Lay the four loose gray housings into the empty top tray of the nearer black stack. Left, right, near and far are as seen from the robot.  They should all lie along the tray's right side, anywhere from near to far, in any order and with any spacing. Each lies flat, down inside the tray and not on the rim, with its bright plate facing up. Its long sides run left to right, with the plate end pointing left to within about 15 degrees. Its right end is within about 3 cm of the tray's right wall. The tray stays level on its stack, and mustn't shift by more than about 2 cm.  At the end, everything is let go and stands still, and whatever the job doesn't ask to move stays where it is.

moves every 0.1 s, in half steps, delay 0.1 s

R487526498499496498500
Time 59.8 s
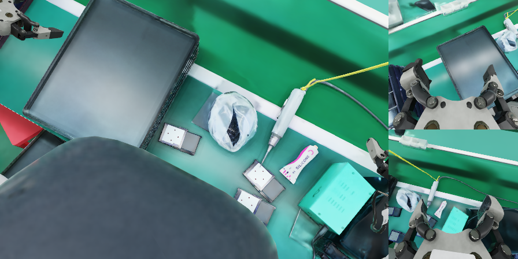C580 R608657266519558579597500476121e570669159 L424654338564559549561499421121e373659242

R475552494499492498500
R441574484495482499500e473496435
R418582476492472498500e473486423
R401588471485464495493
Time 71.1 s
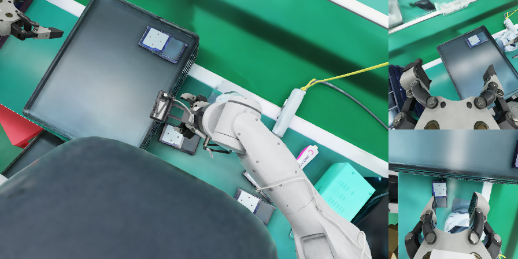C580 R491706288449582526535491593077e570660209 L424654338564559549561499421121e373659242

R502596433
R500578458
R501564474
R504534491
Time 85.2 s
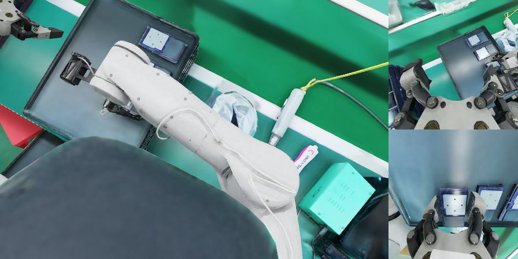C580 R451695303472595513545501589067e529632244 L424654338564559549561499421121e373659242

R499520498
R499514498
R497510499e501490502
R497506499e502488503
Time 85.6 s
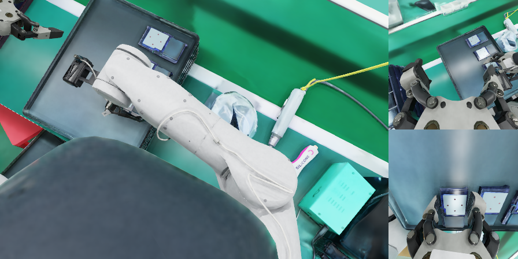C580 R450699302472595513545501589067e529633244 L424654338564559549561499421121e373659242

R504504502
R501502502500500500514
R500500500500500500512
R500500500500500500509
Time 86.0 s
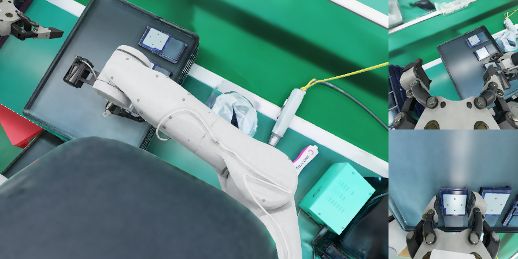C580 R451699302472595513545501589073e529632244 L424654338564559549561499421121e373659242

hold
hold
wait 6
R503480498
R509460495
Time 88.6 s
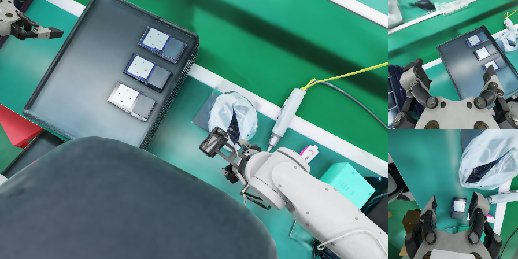C580 R530709259476595521564500577078e597630190 L424654338564559549561499421121e373659242

R606562439497514499500
R594564446497510499500
R564560462497506499500
R539556476
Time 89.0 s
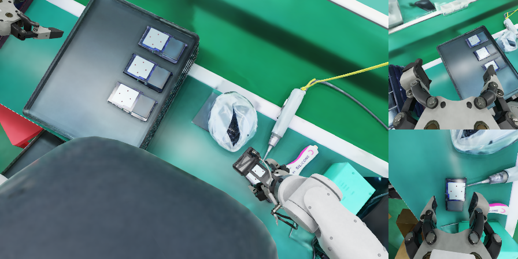C580 R549721249477595522569500573078e599630172 L424654338564559549561499421121e373659242

R513532487
R507512491
hold
hold
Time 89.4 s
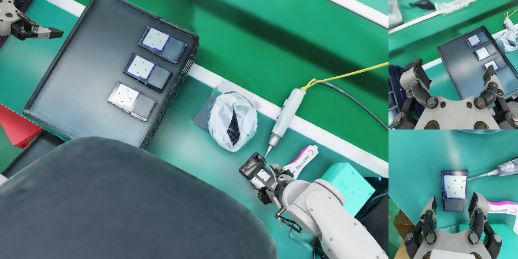C580 R552727247477595522570500572078e598631170 L424654338564559549561499421121e373659242

R504514500
R504526500498502501500
R502528499
R500526500
R500520500
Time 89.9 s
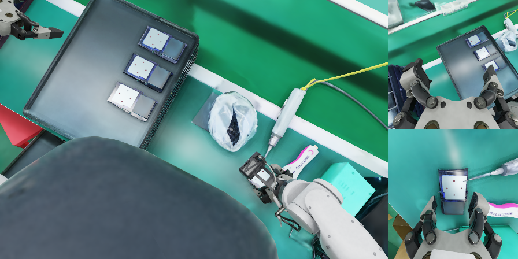C580 R553731247477595521570501571078e598632171 L424654338564559549561499421121e373659242

R499516498
R499508498
R499506498
R500502500500500500474
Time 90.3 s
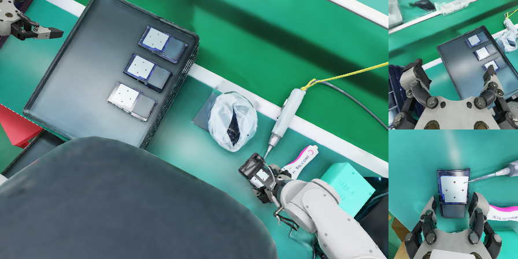C580 R553733247477595521570501571078e598633172 L424654338564559549561499421121e373659242

R500502500500500500474
R500502500500500500484
R503502501502500499485
R503500501502500499485
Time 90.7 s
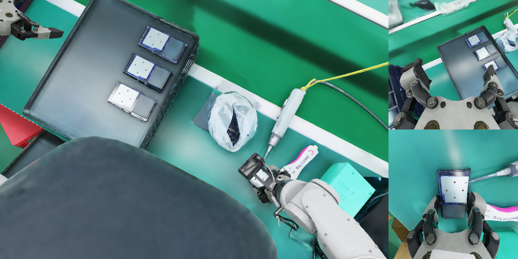C580 R552733247477595521570501571067e598633172 L424654338564559549561499421121e373659242

R501500502500502500485
R501502502
hold
hold
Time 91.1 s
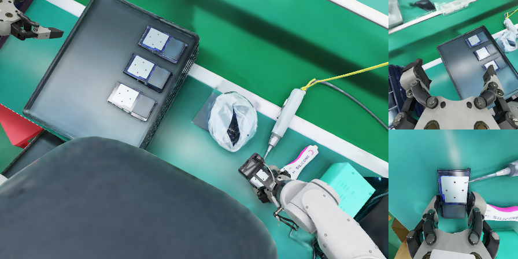C580 R552733247477595522570501571067e598633172 L424654338564559549561499421121e373659242

hold
R497500495
R491498489
R480498479
R475498473
R475478478
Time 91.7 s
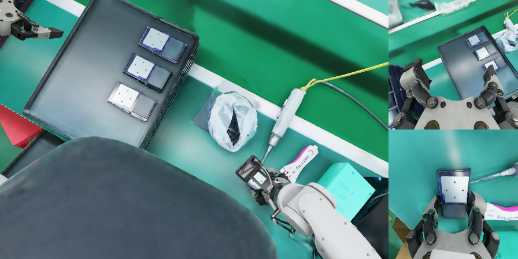C580 R550733244477595522571501571067e598633171 L424654338564559549561499421121e373659242

R479458485
R466438506502496499490
R453428519502494499490
R422422533503490501490
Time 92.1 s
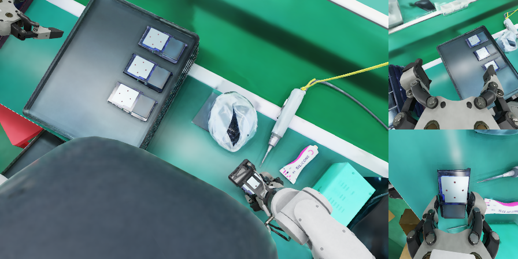C580 R544725242478595520570501571067e598631170 L424654338564559549561499421121e373659242

R404424541503490501490
R387428544504486502490e486534590
R384434544503486501490e474538601
R378438542502486503490
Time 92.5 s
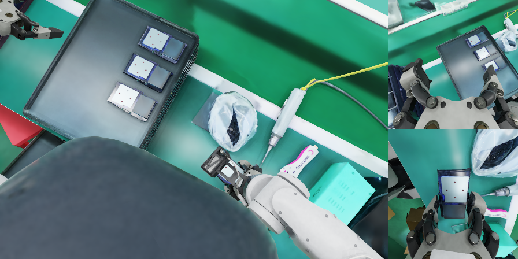C580 R526711249477596519566501575067e596634185 L424654338564559549561499421121e373659242

R378440542502484503490
R383442546503484501490
R381444546503484501490
R376450546503484501490
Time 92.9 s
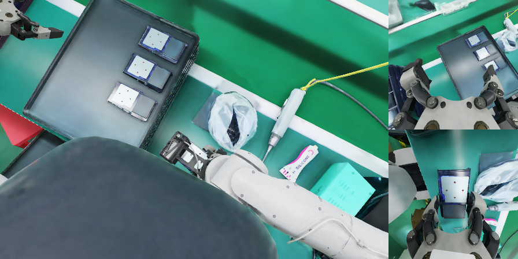C580 R503700257475595517559501581067e587638208 L424654338564559549561499421121e373659242

R376454546503484501490e414468617
R374462547501486502490e406458607
R378468549503486501490
R376478546503488501490
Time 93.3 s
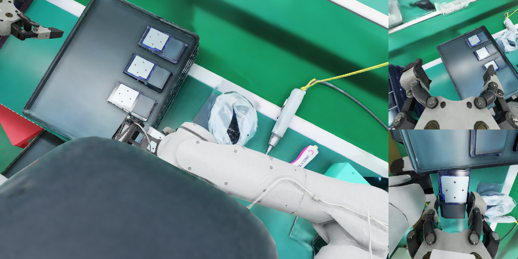C580 R479692267473595515551502586067e569634230 L424654338564559549561499421121e373659242

R375486544502488499490
R387500537500490500490e394470552
R402512531500492500490e406470538
R442526523
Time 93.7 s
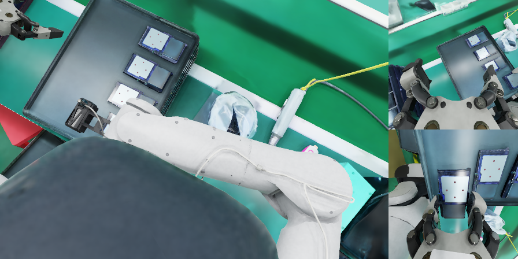C580 R455691276471595513545502589067e549631242 L424654338564559549561499421121e373659242

R465532512
R486522504
R495506499
hold
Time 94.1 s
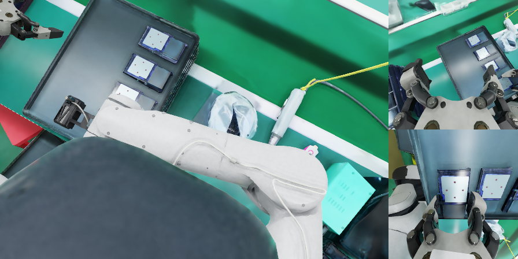C580 R449695278472595513544501590067e541631244 L424654338564559549561499421121e373659242

hold
R497506499
R497510499
R499516498
R499518498
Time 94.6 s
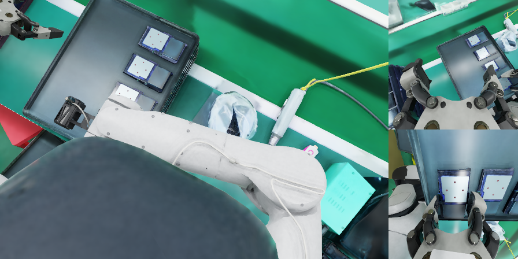C580 R449697278472595513544501590067e540631244 L424654338564559549561499421121e373659242

R499514498
R499510498e499492503
R500506500e499488503
R504502502
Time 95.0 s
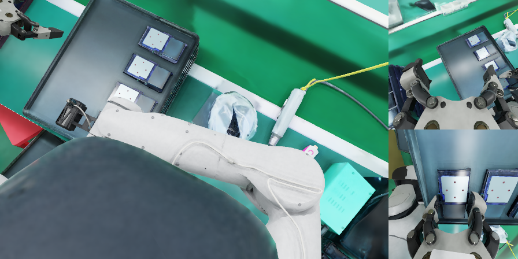C580 R448699278471595513544501590067e540632244 L424654338564559549561499421121e373659242

R501500502500502500514
R500500500500502500512
R500500500500500500508
hold
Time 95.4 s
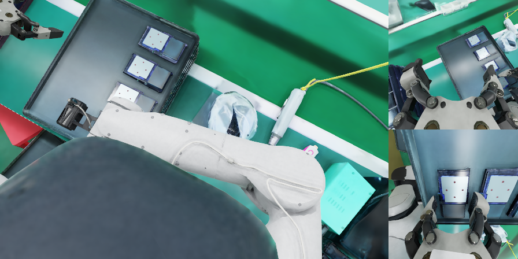C580 R449700278472595513545501590077e540631244 L424654338564559549561499421121e373659242

hold
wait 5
R502470499
R503440498
R530410496501500502526
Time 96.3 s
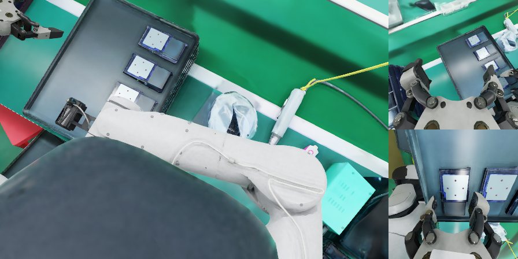C580 R449696277472595513544501590077e542629244 L424654338564559549561499421121e373659242

R560396492502500499526
R573400494502502499533
R569410491503500501520e570430484
R555448495503500501511e558436484
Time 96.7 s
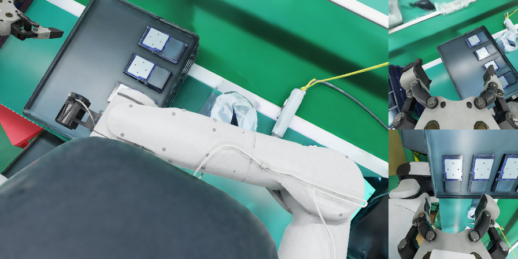C580 R459677274472595512544502590114e551621243 L424654338564559549561499421121e373659242

R546478503
R528496500
R510498501
hold
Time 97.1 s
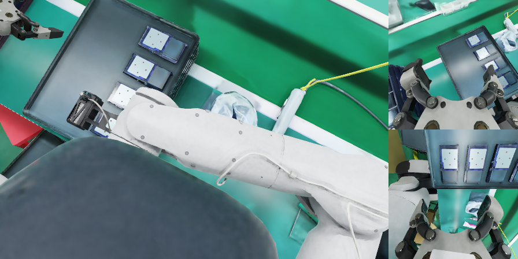C580 R466672274472595513544501590120e558613241 L424654338564559549561499421121e373659242

hold
hold
hold
hold
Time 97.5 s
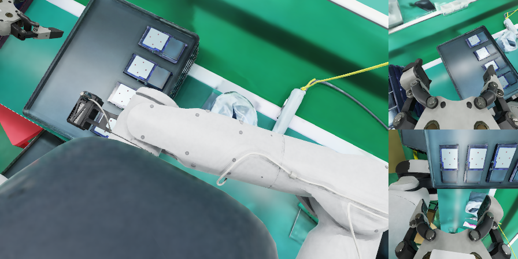C580 R466672274472595513544501590120e558613241 L424654338564559549561499421121e373659242

hold
hold
hold
hold
